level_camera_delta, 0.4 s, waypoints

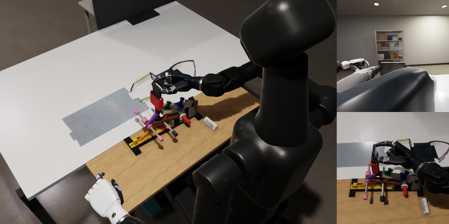R -39 800 853, -79 -24 -56, -59 4 81, 47, tips -31 77 171, -33 142 178, -33 99 117, -52 101 114, -69 103 109. L -191 892 533, -13 49 86, -73 -64 25, 29, tips -7 87 173, -7 136 185, 6 98 122, 25 101 123, 44 103 122. Camera 1054, 0 74 68, 100 0 0

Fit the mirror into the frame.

R500502497500499500453t500500500i500499500m500500500 L500500500500500500504t500500500i500500500
